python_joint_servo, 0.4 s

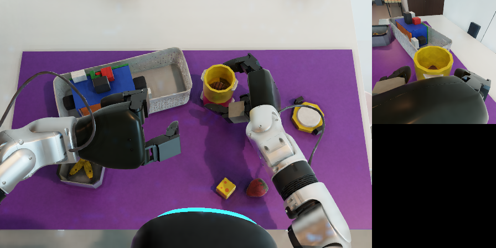R joints -39 -12 33 35 17 25 -21, 405 -11 67, 28 90 -34, 96 -29 4, 72, tips -33 39 136, -36 124 128, -56 41 57. L joints -32 80 -37 -23 68 -22 41, 267 85 210, 65 -34 -68, -29 -94 19, 62, tips 8 47 134, 8 119 137, 44 42 57. Camera 13 6 855, 37 4 -93, 8 -100 -1
right.servo_j([-0.684, -0.216, 0.568, 0.607, 0.290, 0.434, -0.365])
right.gripper.move(0.072)
right.move_thumb(-0.033, 0.039, 0.136)
right.move_index(-0.036, 0.124, 0.128)
right.move_middle(-0.056, 0.041, 0.057)
left.servo_j([-0.560, 1.399, -0.647, -0.404, 1.184, -0.392, 0.709])
left.gripper.move(0.062)
left.move_thumb(0.008, 0.047, 0.134)
left.move_index(0.008, 0.119, 0.137)
left.move_middle(0.044, 0.042, 0.057)

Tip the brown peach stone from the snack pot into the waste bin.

right.servo_j([-0.691, -0.236, 0.562, 0.533, 0.299, 0.505, -0.364])
right.gripper.move(0.010)
right.move_thumb(-0.032, 0.051, 0.137)
right.move_index(-0.033, 0.114, 0.128)
left.servo_j([-0.520, 1.125, -0.803, -0.486, 1.323, -0.376, 0.633])
left.gripper.move(0.084)
left.move_thumb(0.011, 0.040, 0.133)
left.move_index(0.009, 0.127, 0.137)
